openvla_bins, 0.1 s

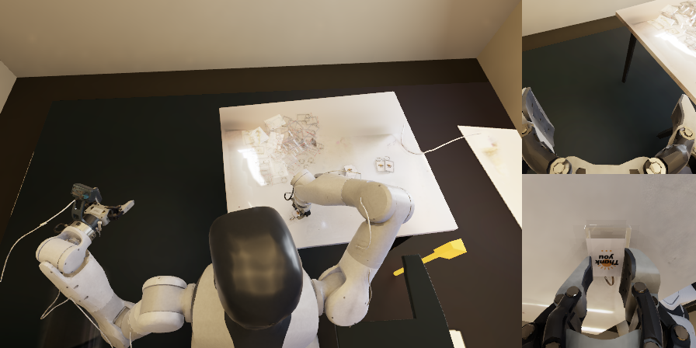R 159 158 1250, 0 47 88, 62 69 -37, 28. L -482 69 1005, 33 -65 68, 94 27 -20, 126. Camera 1206, -1 -47 -88

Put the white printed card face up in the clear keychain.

128 129 129 128 128 128 48 128 128 128 128 128 128 255
